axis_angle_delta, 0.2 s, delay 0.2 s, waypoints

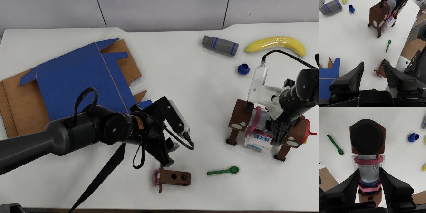R 263 -257 116, 5 11 -99, 94 -33 1, 49. L 211 -1 151, 15 -50 -85, -86 -50 14, 53. Camera -11 -21 851, 40 5 -92, 1 -100 -5

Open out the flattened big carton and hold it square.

right position: -0.2 0.0 -0.9; rotation: -0.16 0.85 -0.51 1.7; gripper: 0.5
left position: 0.2 0.7 0.0; rotation: -0.22 0.51 0.83 13.0; gripper: 5.4
